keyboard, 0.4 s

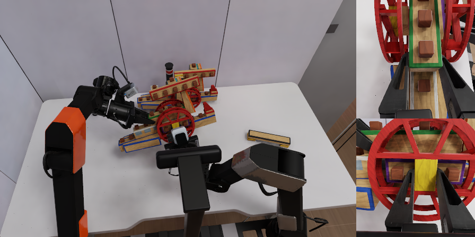R -5 658 481, -25 8 97, 96 -14 26, 24. L -91 659 519, 91 40 0, 18 -39 -90, 31. Camera 830, 0 78 62, 100 0 0

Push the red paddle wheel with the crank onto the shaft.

R> d1 r2 s4 x24 L> a4 f2 w5 q1 j1 x31
